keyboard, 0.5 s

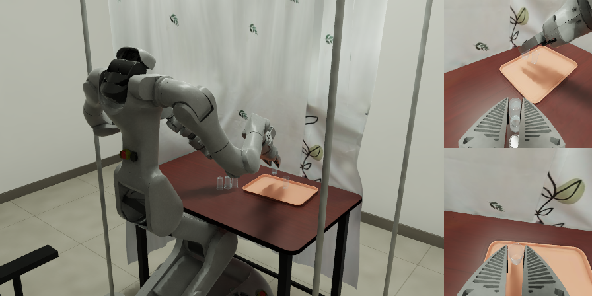R 242 783 1923, 35 71 61, 87 0 -50, 32. L 42 788 1901, 68 71 18, 26 0 -97, 25. Camera 890, 0 34 94, 100 0 0

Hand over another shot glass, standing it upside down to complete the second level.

R> a3 r14 s2 i2 j2 x1 L> z12
